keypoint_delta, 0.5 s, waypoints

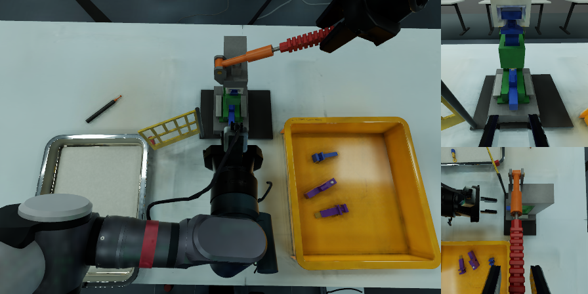R 158 284 260, -40 91 -1, 0 1 100, 31. L 31 516 178, 1 37 93, 100 0 -1, 31. Camera 612, 1 96 29, 100 -1 0

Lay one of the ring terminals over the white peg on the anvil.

R513473500499499497499499506 L500500500507503497498503498
